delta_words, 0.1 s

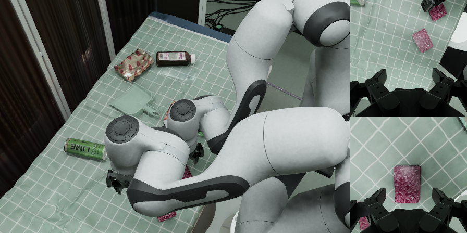R 23 1130 562, 1 100 0, 93 -1 37, 85. L -105 960 397, 0 100 0, 99 0 -13, 85. Camera 1183, 0 83 56, 100 0 0

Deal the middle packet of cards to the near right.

R left 4 down 16 near 2 tipaway 0 L right 0 tipaway 0 open 1
